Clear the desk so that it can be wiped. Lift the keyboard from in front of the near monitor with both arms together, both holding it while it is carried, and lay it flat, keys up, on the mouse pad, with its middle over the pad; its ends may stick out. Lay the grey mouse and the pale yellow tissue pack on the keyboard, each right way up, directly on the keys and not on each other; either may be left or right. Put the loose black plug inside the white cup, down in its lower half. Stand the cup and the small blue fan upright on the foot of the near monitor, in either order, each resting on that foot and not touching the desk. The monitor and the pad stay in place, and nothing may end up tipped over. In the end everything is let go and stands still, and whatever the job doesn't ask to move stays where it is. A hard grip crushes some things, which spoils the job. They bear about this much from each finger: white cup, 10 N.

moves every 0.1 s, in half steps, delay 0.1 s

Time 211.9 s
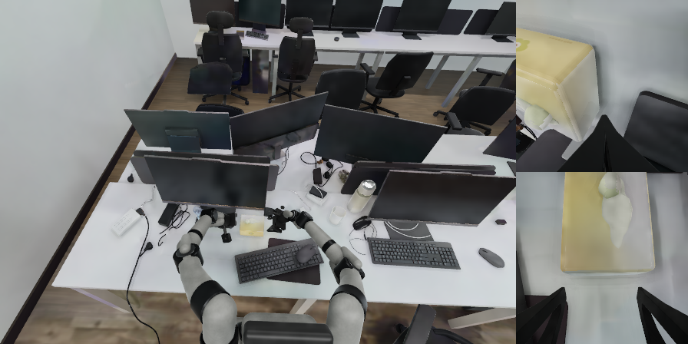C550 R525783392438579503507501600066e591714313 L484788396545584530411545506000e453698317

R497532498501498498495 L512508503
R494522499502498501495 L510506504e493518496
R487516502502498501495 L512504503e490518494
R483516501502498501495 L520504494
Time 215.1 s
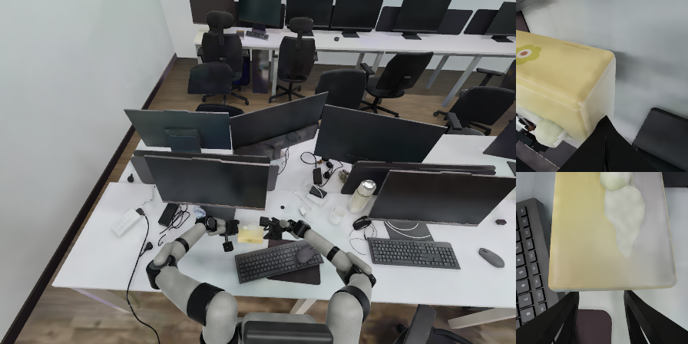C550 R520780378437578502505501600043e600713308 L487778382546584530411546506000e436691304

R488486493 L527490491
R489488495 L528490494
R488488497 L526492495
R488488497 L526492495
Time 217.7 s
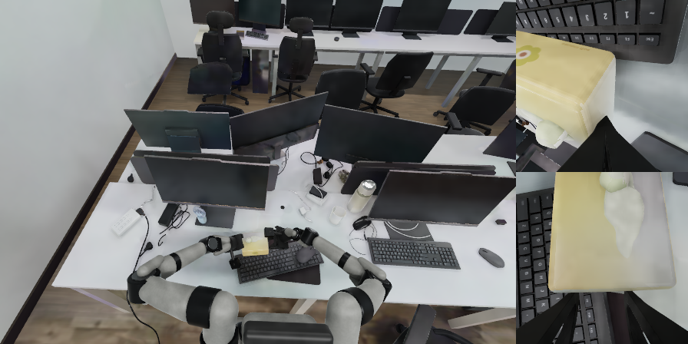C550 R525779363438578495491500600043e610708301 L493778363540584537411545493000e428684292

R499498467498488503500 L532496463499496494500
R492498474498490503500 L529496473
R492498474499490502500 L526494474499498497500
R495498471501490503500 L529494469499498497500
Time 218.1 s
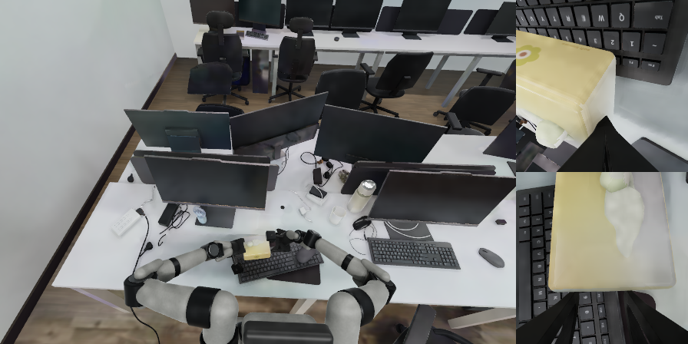C550 R527779361438578493488500599043e612707300 L494778359539584539411545490000e427683290

R496498465498488503500 L530494462499498494500
R498498466498488503500 L533494466500498496500
R492498474499490502500 L527494475
R494498472499490502500 L529494473500500496500
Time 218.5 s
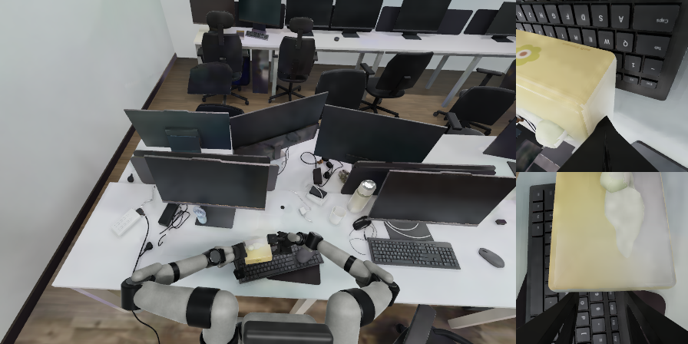C550 R529779356438578489484500599043e614705298 L496778353537584540412545486000e426683288

R495496471501490503500 L530494471500498496500
R499498464500488504500 L531494465500498496500
R496498465498488503500 L531494465500498496500
R492498474498490503500 L526492476
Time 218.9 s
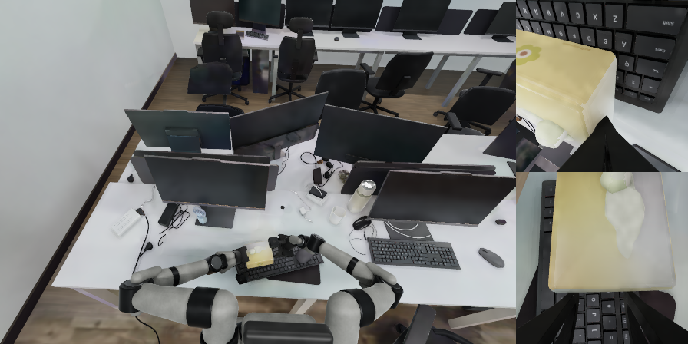C550 R530779353439578488480500598043e615704297 L498778349535583542413546483000e425682286

R492502471498490503500 L526496476500500496500
R495502471501490503500 L530496471502498497500
R495504466498488503500 L530498467500496496500
R492510471498492503500 L526504476
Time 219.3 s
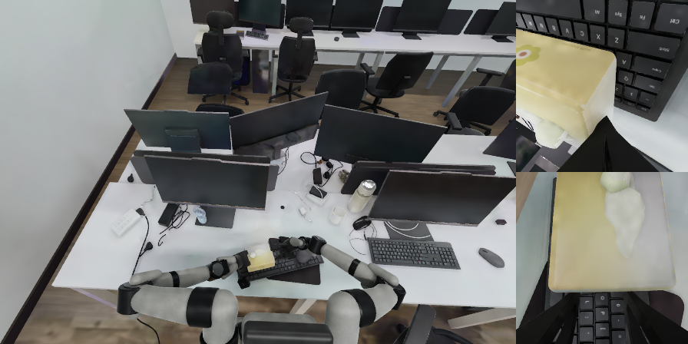C550 R531780349439578485476500597043e616704296 L499779344534584543414546479000e425683285

R489514479498494503500 L523506489
R487518483498496503500 L523510493
R488522485 L523514498
R485514486 L520506498
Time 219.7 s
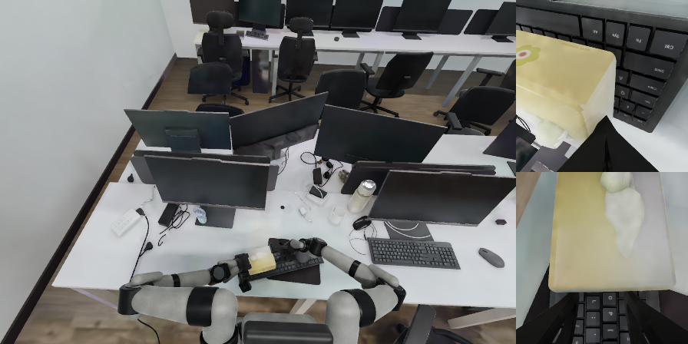C550 R532783348440578484476500597043e616704295 L499782343534584543414546479000e425684285

R484506488500496504500 L520498498
R494500491 L507494497
R501500494499496502500 L496496495501502498500
R505500496 L490496494
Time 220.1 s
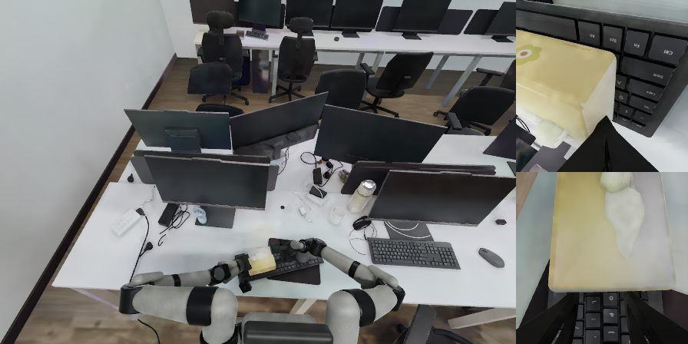C550 R532783348439578484475500597043e616705295 L499783343534584543414546479000e425685285

R515498498 L485494493500502500514
R525496501498500499500 L481490493500500500508
R527486502499500497512 L485478498501500498521
R524476503499500497512 L487470499500500500515
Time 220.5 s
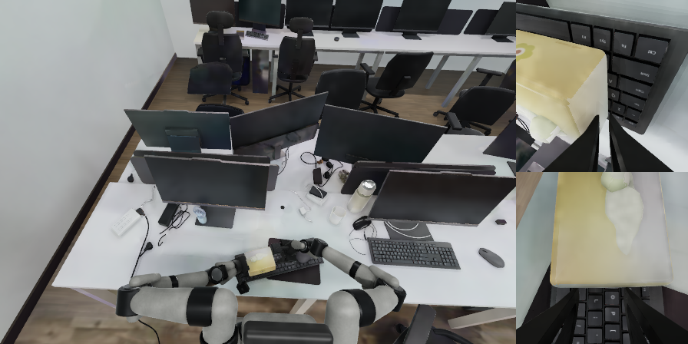C550 R533782348439577484475500597045e617704294 L497782341535583543414547479011e424683283

R523460505499500497524 L485466498500500500532
R526456507499500497518 L485464498500500500523
R530454509500500496527 L483466497499498502534
R531456507500500496518 L483466497499498502522
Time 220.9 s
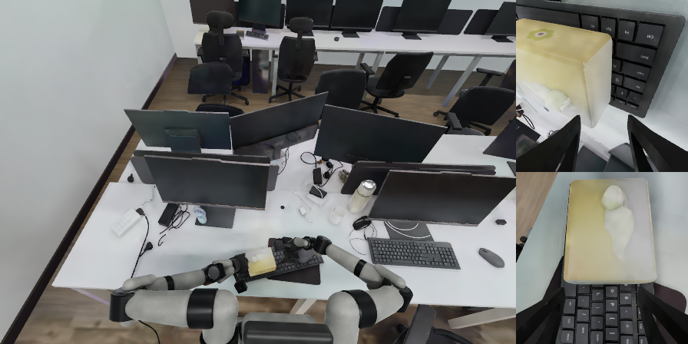C550 R534774348438577483474500596074e619699293 L496775341536583543414547480048e423678280

R525468506500500496512 L488476497499498502533
R520480505 L488488500501498503522
R516490501 L492494497499500502513
R514490500 L492496497e506484499
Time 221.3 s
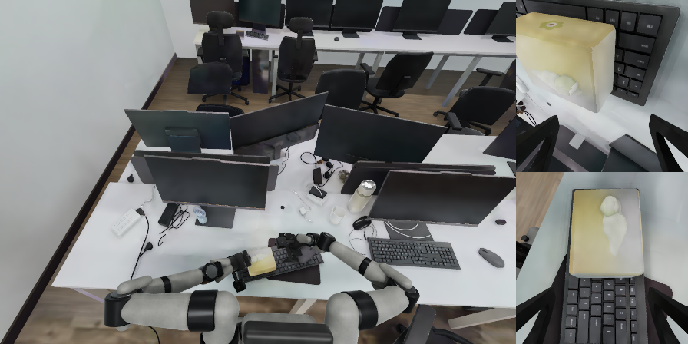C550 R536768349438577484473499596089e620695292 L494771341536583543414547480084e423674278

R515492502 L491496499e506484501
R515492502 L490494508
R515492502 L496492510
R515492502 L495496504
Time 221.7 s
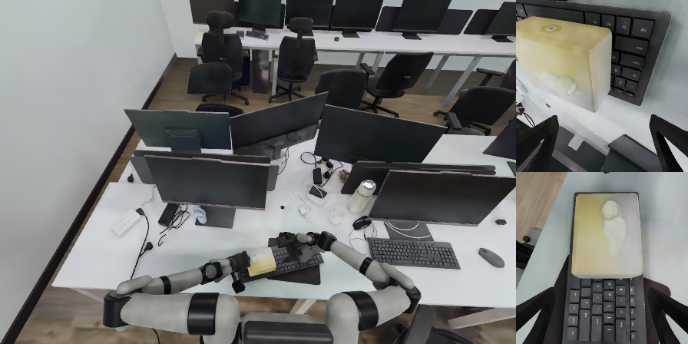C550 R536766348438577483473499596089e621693292 L494770340535584542414547480085e424672277

R515492502 L494496501
R514492504 L492496502
R515492502 L494496501
R515492502 L496494500
